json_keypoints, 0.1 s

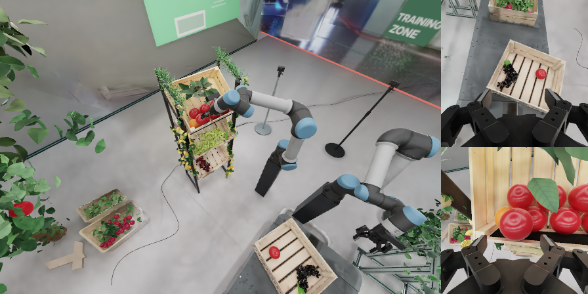R 448 -696 851, 5 -64 -77, -99 8 -13, 85. L 390 407 541, 56 -11 -82, 3 -99 15, 85. Camera 988 -97 1559, -45 -41 -79, -67 74 0
{"right": {"points": [441.7, -619.2, 943.1, 499.4, -700.3, 858.0, 395.8, -691.8, 844.3]}, "left": {"points": [322.4, 420.1, 639.3, 391.9, 355.4, 549.1, 388.5, 459.0, 533.1]}}

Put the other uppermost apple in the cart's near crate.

{"right": {"points": [439.2, -634.3, 924.2, 497.1, -715.1, 838.9, 393.4, -706.7, 825.1]}, "left": {"points": [322.5, 420.2, 639.4, 392.0, 355.5, 549.2, 388.6, 459.2, 533.3]}}
